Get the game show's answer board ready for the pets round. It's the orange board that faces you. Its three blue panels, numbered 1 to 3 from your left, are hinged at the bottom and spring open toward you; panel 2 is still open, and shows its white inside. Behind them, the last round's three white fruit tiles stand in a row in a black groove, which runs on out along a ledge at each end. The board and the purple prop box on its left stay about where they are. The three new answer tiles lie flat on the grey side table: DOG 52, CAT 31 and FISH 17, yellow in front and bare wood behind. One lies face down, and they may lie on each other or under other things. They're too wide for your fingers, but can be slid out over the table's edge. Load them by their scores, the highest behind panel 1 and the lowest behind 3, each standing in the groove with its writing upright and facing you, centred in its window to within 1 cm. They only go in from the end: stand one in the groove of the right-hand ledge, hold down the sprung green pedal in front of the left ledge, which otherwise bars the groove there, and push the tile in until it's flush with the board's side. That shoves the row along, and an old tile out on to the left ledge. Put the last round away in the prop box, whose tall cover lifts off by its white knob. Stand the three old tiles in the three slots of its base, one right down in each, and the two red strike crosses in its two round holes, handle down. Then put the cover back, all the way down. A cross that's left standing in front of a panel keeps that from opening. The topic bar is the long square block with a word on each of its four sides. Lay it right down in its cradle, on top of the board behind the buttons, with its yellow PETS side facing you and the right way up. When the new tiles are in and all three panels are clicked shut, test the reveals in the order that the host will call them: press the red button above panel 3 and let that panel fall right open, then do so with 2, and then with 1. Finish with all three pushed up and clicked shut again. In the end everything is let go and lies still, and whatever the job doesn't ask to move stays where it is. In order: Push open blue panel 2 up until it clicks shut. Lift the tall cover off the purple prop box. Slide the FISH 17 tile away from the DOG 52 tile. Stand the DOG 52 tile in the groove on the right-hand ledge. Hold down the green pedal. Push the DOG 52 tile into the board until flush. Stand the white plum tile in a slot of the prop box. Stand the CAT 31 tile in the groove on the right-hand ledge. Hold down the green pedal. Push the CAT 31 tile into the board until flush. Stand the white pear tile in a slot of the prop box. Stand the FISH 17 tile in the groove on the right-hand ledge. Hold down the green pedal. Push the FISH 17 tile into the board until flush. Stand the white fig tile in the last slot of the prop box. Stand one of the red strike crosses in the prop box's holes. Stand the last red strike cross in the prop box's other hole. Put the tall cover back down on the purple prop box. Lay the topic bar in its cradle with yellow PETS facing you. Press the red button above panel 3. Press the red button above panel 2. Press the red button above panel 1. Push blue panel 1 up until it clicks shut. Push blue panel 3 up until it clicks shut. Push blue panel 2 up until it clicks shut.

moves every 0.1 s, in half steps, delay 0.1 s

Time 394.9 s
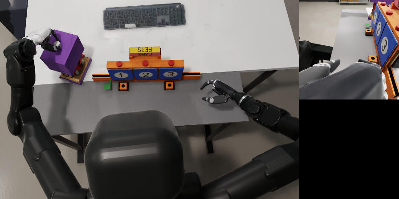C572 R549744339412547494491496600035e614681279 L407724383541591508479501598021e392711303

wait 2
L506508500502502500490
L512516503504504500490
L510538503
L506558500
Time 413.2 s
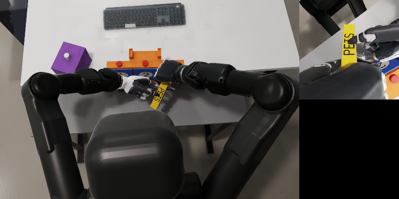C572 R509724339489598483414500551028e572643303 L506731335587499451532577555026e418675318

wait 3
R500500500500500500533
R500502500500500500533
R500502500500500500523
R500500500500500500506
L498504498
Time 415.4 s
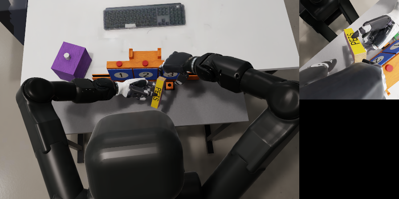C572 R514713341475594477420494560049e580642297 L503730335592487463536566566026e410683316

R530498504482524527500e557540486 L471478510508472471490e431590464
R526500504482526527500 L467480511505470468490
R524500502482526527500 L467484511507470468490
R520500502482524527505 L471482510508472471490e465586463
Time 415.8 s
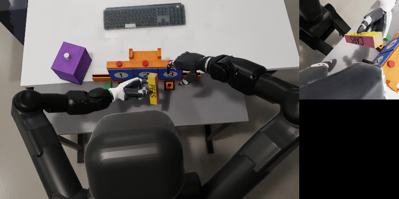C572 R519711342455584471433489573049e589648295 L498725337593471478535553577026e399697310

R518502503482524527505 L473482508506472470490e466604453
R512502501482524525500 L469484510505470468490
R510502499482524525500 L469488510505472468490
R506504496482524527500e531532488 L471486510507472468490
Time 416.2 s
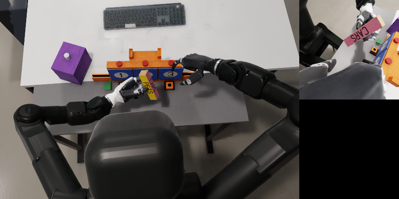C572 R521710343434569471450488586051e595653292 L493720339587452493528538588026e395717302

R504506498482524527500e531534488 L473484510507472468490e511620437
R502510498482526525500 L475484508505472466490
R500510498482524525500 L475488508505472468490
R496510494482524525500 L477486508507472468490
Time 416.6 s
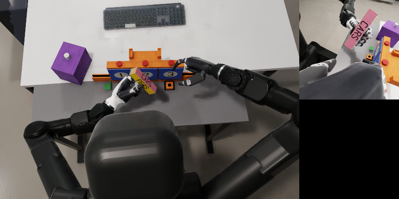C572 R521710343418552477468491594051e599658291 L489715340576436503518526595026e398736292

R492510495480524524500 L475484510507472466490e559602436
R487508493480522526500 L475484512507472466490e571598435
R484508495482522527500 L477488512505472468490
R481512492482522525500 L487496507502484480490
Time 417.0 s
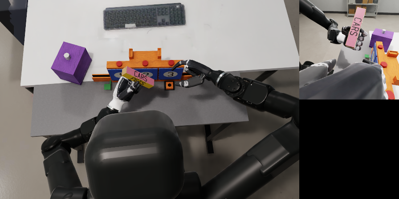C572 R519711344407534487485499599051e601662291 L484711341560421510505516599026e408752283

R477514490482522525500e509540511 L496500502499496490490e537536467
R473512490482522527500e507546515 L496502502e526528470
R471516490480522526500 L494500502
R465520491487512515500 L498504500
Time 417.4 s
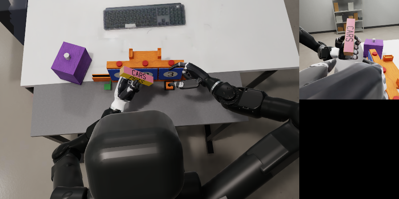C572 R516711344402518499501507600051e602667293 L484711342557419512503516599026e414758278

R459514491494500506500 Le522520478
R462508493e488524523 Le530526472
R470504496e493526517
R476508496
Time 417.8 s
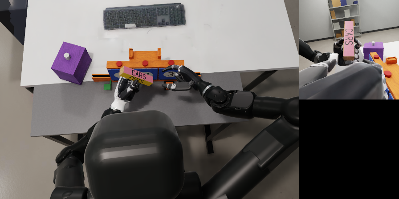C572 R510712343401513501503510599051e599670297 L484711342557419512503517599026e417761275

R480508496 Le528520476
R482506497 Le534524473
R482504497
R482506497
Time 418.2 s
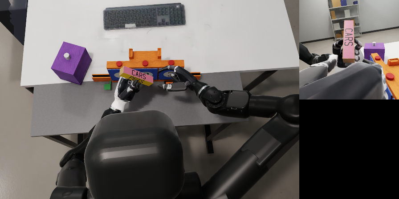C572 R506713343401513502503511599051e598673300 L484711342556418512503517599026e421763272

R484504497e497518508
R490502497e502518504 Le523512484
R498504498 Le521512486
R500506498
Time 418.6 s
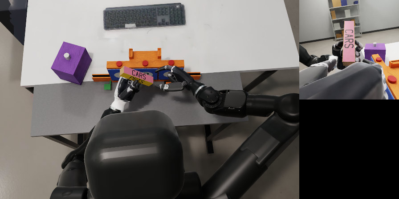C572 R504713343401513501502511599051e597675301 L484711342557419512503516599026e422764271

R500504498
hold
hold
hold
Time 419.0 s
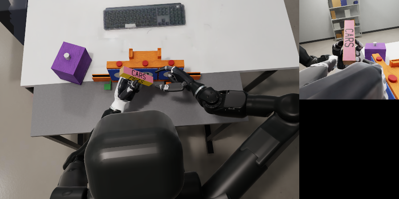C572 R504713343401513501503511599051e597675301 L484711342557418512503516599026e423765270

hold
hold
hold
R486500501
R472502502502502500500
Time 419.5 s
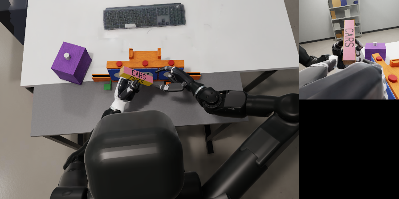C572 R504714343401513501503511599051e596675301 L484711342557418512503516599026e424765270

R464502499
R466500495502498502500
R474500498e487518515
R484498499e493518508
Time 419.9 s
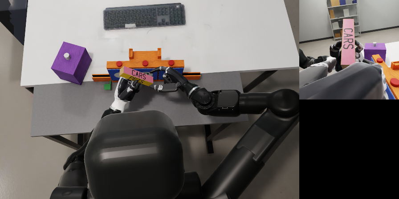C572 R498714343401513502504510599051e593677305 L484711342557418512503516599026e424765270

R488502499
R488502501502500502500
R484502501
R482502501
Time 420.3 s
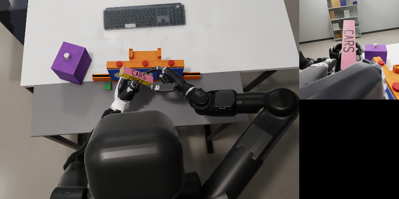C572 R495715343401512502503510599051e591679307 L484711342557418512503516599026e424765270

R484500501
R490498501502502500460
R498496502502502500460
R500496500500500502466
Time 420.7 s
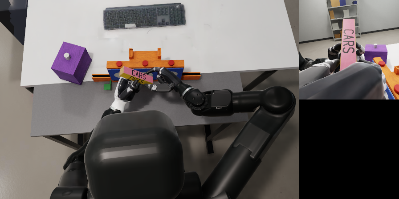C572 R494715343401513503504509600028e589680308 L484711342557418512503516599026e424765270

R500496502500500502477
R500496502502500502477
R498496500502500502477
hold
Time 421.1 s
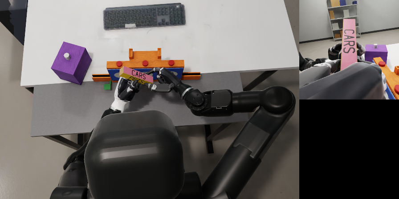C572 R494715343401513503504509600028e589680308 L484711342557418512503516599026e424765270

hold
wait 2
L500500500500500500536
L500500500500500500536
L500500500500500500526
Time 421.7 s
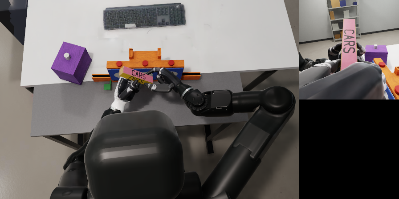C572 R493714343401511503504509600028e589680308 L484711342557418512503516599048e424765270

L500500502500498500507
L500500502
hold
hold
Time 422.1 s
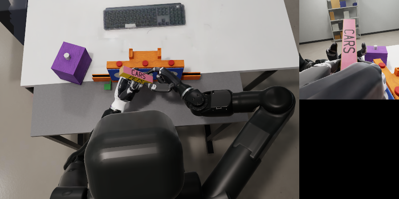C572 R493714343401511503504509600028e590680308 L484711342557418511503516599052e423765269

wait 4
R509490507498500496490 L482526497
R519480512 L464550493
R515478511502498498490 L468546495
R517494539503498484490 L460544495497498514505e473504462
R515514559499496468490 L451540488500500526505e451498460
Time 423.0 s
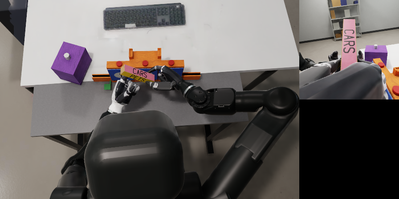C572 R495714345401517500501510600028e590676307 L479717341559420511503515599053e420766264

R512506553502500476490 L455534490500498522505
R508500555504498476490 L457532489500498526506
R509514559498494470490 L459530485501500532506
R508508553500498476490 L465524487502500526500
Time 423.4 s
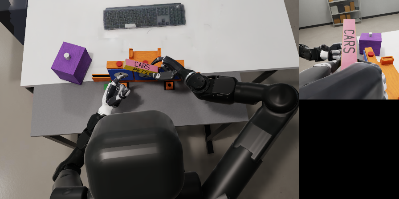C572 R498717354406534499502510599028e587671308 L472722339570429511500515599056e412764260

R506504553502496476490 L461526489502500528506
R507514559501494468490e438450519 L459528483501502534506
R508508553502498474490e441450515 L465524487502500528500
R504504552502496474490 L461524487502500528506
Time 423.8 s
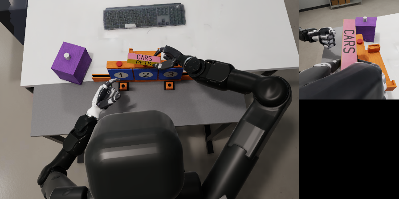C572 R501721367416554497502510599028e578665312 L464728337583446511496513599060e399759257

R503508558501494468490 L459528485501500532506
R506508553502498474490 L465524487500500526500
R499516542501496482490e436480517 L461526487502500528506
R499530542499496482490e430490519 L457530483503502536506
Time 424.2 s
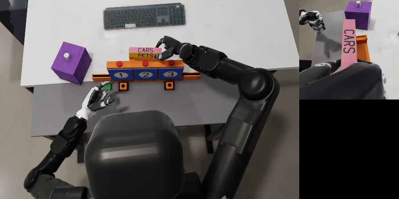C572 R502724375425566493500511599028e567661315 L459732334591460510494510599064e390752253

R499530536501498486490 L445536482501500542507
R490522519 L443536481501500542506e446450470
R494514506 L463522487500500526505e470472480
R500510502e476488500 L467520487500500522500
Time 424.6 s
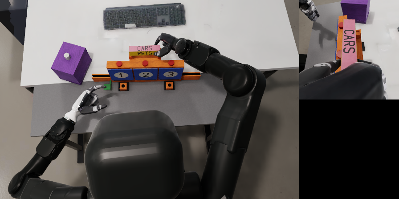C572 R501728380430571493500510599028e560661317 L451737332598482510492507599068e382746250

Re474480498 L469522486502500526500
R504498502 L465524487500500526500
R494492502 L477514490499500516500
R496492500 L483512493499500514500
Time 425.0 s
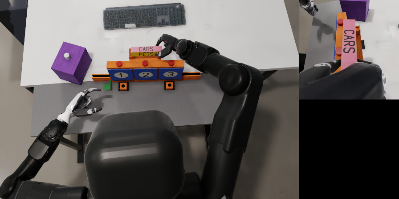C572 R502730380429570493500511599028e557659317 L445741330599497510490504599069e377741247

R500496500 L483512493501500514500
Re486488499 L483512493499500514500
Re486490499 L483512493499500512500
L485510493499502512500
